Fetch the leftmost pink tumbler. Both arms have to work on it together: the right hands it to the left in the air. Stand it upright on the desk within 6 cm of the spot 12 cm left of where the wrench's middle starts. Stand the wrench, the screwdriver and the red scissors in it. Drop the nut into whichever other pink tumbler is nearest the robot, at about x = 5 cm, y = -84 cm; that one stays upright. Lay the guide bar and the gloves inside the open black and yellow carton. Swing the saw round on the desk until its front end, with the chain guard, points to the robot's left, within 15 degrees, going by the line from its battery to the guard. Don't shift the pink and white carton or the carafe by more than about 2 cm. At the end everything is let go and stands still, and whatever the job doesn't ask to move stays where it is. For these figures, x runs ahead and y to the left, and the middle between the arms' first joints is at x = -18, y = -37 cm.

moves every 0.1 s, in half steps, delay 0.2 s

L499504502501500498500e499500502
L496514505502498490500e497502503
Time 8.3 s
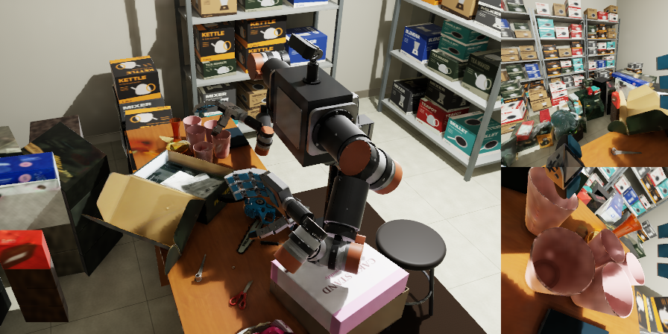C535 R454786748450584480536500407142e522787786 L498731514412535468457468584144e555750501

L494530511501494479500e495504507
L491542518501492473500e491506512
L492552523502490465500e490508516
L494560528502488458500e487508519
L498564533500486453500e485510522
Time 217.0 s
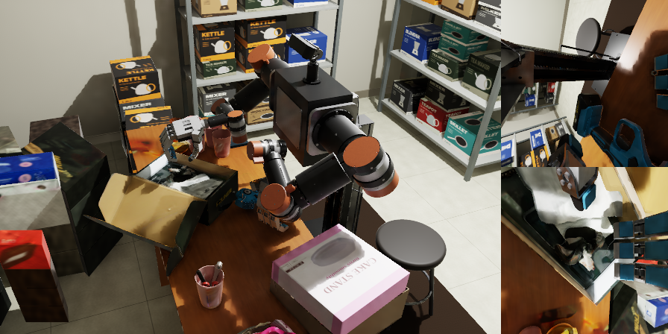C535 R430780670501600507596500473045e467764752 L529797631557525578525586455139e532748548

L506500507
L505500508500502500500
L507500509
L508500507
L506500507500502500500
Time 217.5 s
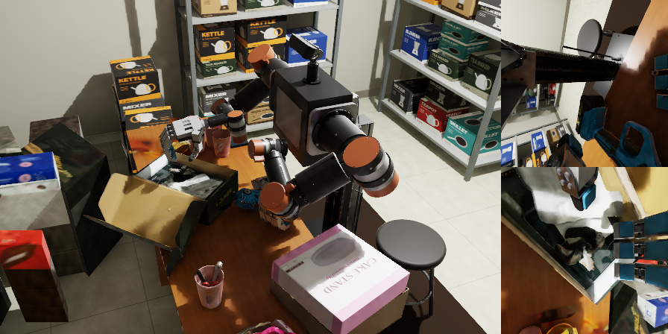C535 R430780670501600507596500473045e467764752 L531797634558525578524586455139e532748550

L504500506
L504500506500502500500
L505500504
L503500503
L503500503
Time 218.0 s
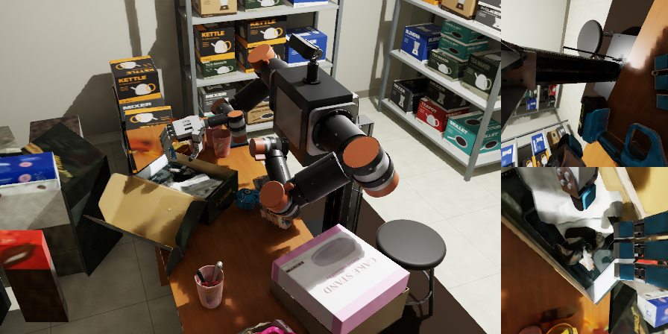C535 R430780670501600507596500473045e467764752 L533797635559525577524586454139e532748552

L503500503501502498500
L503500503
L502500505
L502500505
L503500503
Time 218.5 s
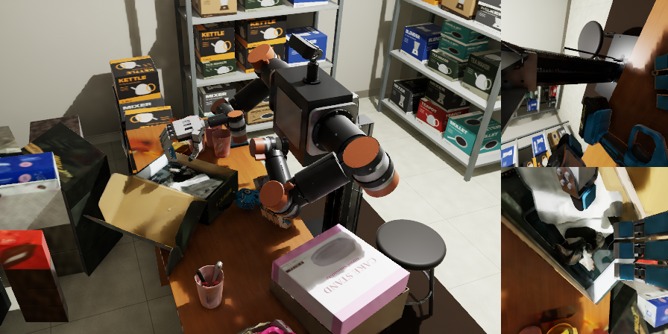C535 R430780670501600507596500473045e467764752 L534797636560524576524586454139e532749553

L503500503
L503500503500502500500
L503500503
L503500503
hold
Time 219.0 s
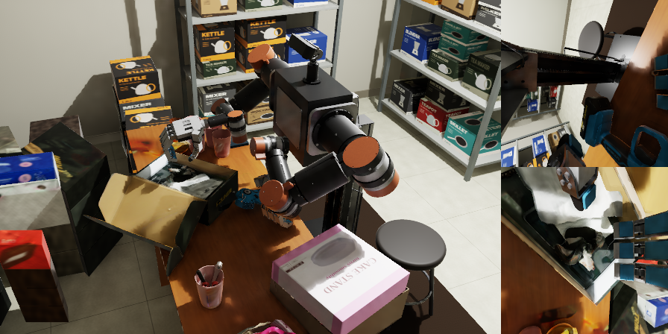C535 R430780670501600507596500473045e467764752 L535797637561524576524586454139e532749554

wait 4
L499500497
L495498496
L495498496
L496498494
L491492490
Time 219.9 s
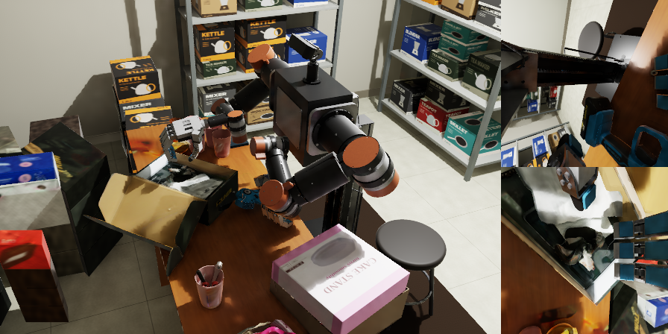C535 R430780670501600507596500473045e467764752 L534797637561524576523586454139e532748554

L486486486
L489490490
L497496497
hold
hold
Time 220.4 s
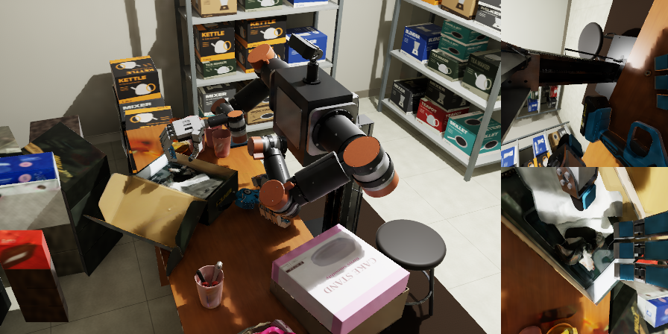C535 R430780670501600507596500473045e467764752 L532795635561524576524586454139e531746551

hold
L478464490503512503500
L458428480506522507500
L460434487505530515491
L474450495504540518491
L483464500503542520491
L484472503504540523492e499498504
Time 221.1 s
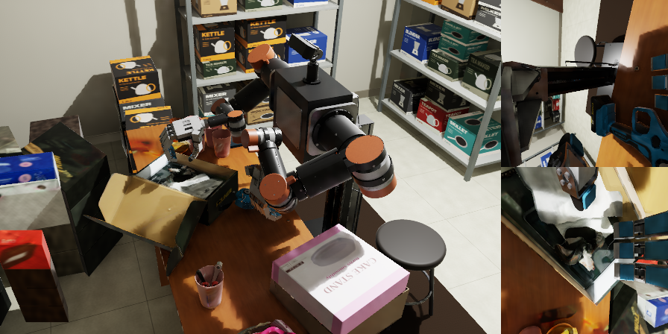C535 R430780670501600507596500473045e467764752 L526783632574526562507588454131e528738548

L487480506507538526492e504514499
L491486512511536528492
L492492510512534530491
L490496511514534533492
L491500512516532533492e517534470
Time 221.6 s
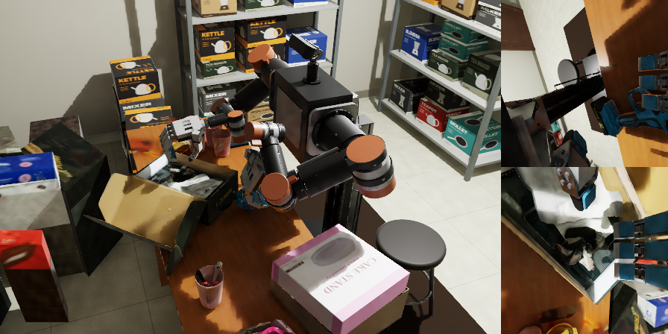C535 R430780670501600507596500473045e467764752 L523776634584544532468588465109e528737546

L495504513518528532493e523542466
L495508513521526531493
L494512511520526533493
L496516511519524535491
L495520509519524537492
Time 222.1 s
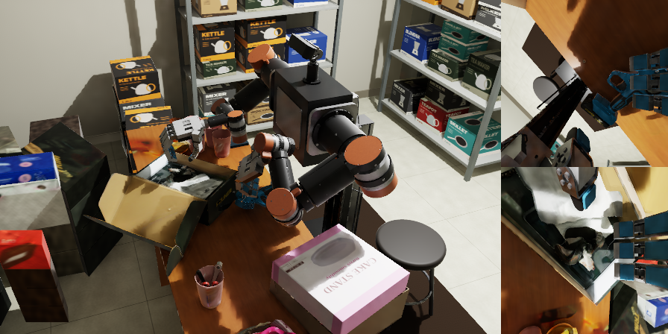C535 R430780670501600507596500473045e467764752 L521777638573566519434575495087e532742536

L493524506514526537495
L495524509515524535495
L497524514517524534500
L498528516517526534500
L498530518516530533500
